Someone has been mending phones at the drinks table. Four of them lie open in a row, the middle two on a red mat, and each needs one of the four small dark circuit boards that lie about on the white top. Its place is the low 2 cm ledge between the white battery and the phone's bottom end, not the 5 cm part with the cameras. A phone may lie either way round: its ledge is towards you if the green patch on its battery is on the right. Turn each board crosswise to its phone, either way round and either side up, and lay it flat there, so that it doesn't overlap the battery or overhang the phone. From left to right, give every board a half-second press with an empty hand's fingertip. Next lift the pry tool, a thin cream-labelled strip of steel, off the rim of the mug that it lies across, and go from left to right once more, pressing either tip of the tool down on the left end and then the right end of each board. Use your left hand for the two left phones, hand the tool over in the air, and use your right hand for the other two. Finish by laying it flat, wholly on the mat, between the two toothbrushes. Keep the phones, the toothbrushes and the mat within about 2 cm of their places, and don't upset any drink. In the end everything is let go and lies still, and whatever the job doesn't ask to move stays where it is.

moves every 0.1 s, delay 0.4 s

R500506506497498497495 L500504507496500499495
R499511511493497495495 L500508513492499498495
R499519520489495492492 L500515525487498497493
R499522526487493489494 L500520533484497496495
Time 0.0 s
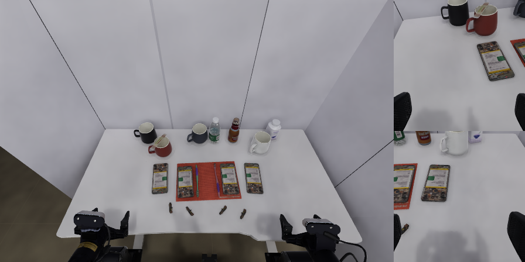C548 R581662299503551586600500497100 L427662305501552585599510493100

R499516522490494491500 L500516528487498496500
R499514521491493492494 L501516529488498496494
R499515521490493492495 L502518533486498496495
R499515521490493492500 L502517533487498497500
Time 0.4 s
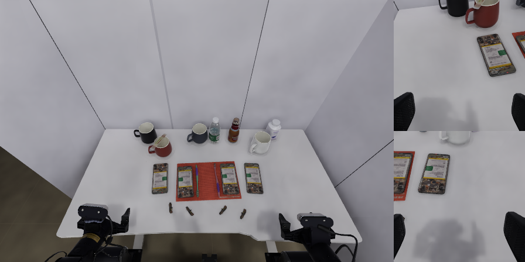C548 R581667303503559580600495500092 L427665310500561579599509493092

R499515521490492491494 L510516532488503498495
R499516522490491491494 L517515532489507498495
R499514520491491492500 L520514529490508499500
R492515519491489494494 L526514525492511499494
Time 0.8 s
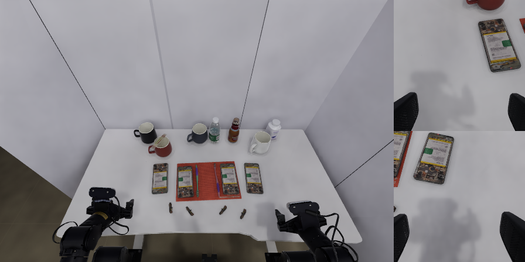C548 R581673309502570571599488509085 L427672319501574567600504494086

R486515517491487497495 L532515522492513499495
R484513515493488498500 L531514518493512499500
R480513514494486499494 L534514515494513500495
R476514513494485500494 L537515512494514500495
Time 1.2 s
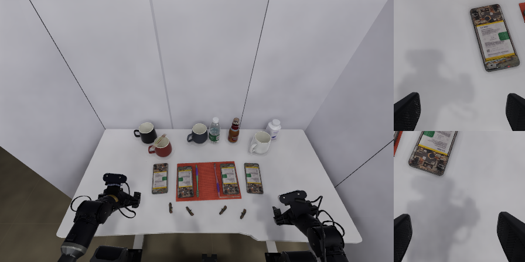C548 R581679315502579561596481520079 L432678328505583555599502487080

R477513512494486501500 L535514510495513500500
R474514509495486501495 L537514507495513501494
R472515507495486502495 L540515505494514501495
R472514507495486502500 L538514503495513501500
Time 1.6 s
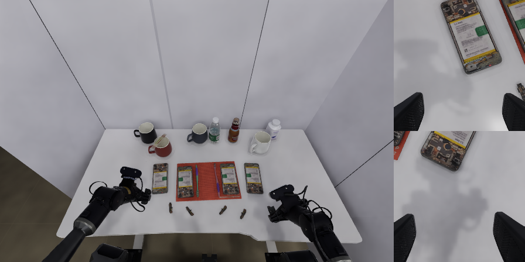C548 R576686318496586551592483535071 L442684332513588546596501472074

R472515504494486501494 L538514500495513502495
R471516502494485501494 L540515497495514503495
R472515502495486501500 L539514497495513503500
R472513501495486501500 L539515494495513503495
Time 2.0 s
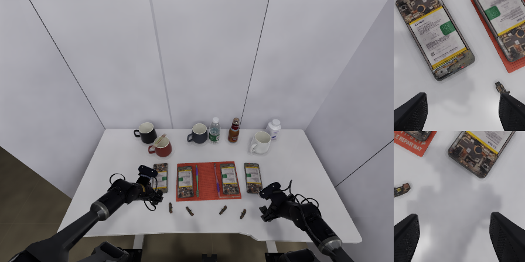C548 R568691320488590542585488551065 L454690333517592535590500457068

R471512500494486501500 L540515491495514503495
R472511499494487500500 L539515490495513504500
R475508499494488499500 L536513489495512504500
R480505499495489499500 L532510489496510504500
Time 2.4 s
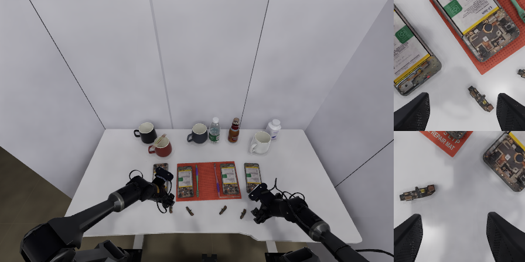C548 R560698319481593531576494565059 L466695331519595526583499444062

R483503499496490499500 L526509488496509504500
R487503498495491499500 L520507489496507504500
R490503497496493499500 L514506491497506504500
R493501498497496499500 L512505492497504504500
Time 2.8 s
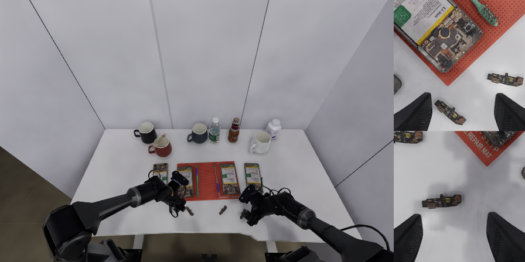C548 R552703318479596519566499575059 L478700327518597518573499432059

R496500499 L510504493497503504500
R497500500 L509503494497503504500
L508503494497503504500
L508503494497503504500
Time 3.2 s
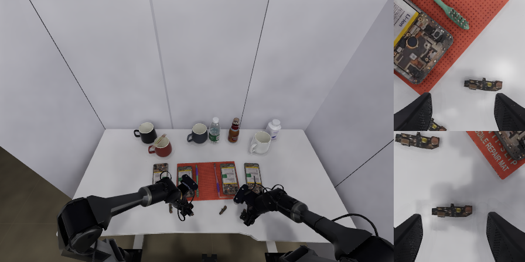C548 R548704317478597514559502581059 L484702324517598514568499427059

L508503494497503503500
L507503495498502503500
L504502496
L502501497
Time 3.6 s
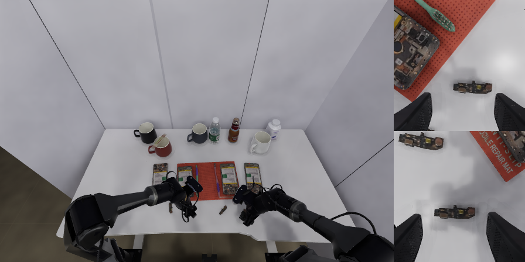C548 R548704317478597513558502581059 L487703323514598511565499424059

L501501498
hold
hold
hold
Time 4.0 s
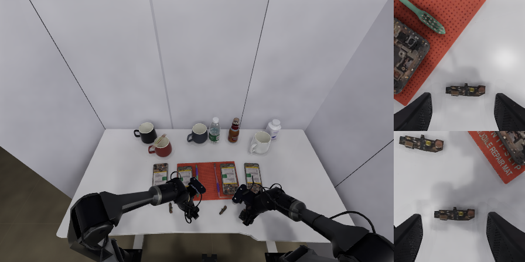C548 R547704317478597513558502582059 L489704321512599509564499423059

hold
hold
hold
hold
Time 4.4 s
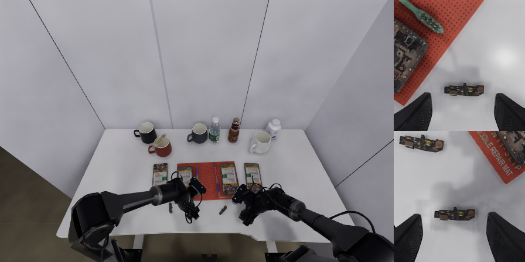C548 R547704317478597512558502582059 L489704321511599509564499423059

R500512499 L500513499
R500524498 L500525498
R500525498 L500527499
R500521499 L500522499
R500511501 L500512500
R500506501 L500506500
